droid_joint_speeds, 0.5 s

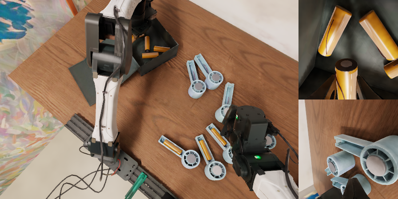R joints 43 96 52 2 16 104, 359 8 105, 71 26 -65, -61 -23 -76, 0. L joints 24 135 123 -76 -7 27, 413 469 75, -3 12 -99, -2 -99 -12, 21. Camera 57 118 704, 26 21 -94, 61 -79 -1

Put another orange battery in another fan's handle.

[0.00, 0.00, 0.00, 0.00, 0.00, 0.00, 1.00, -0.48, -0.45, -0.39, 0.02, -0.01, -0.66, 0.90]
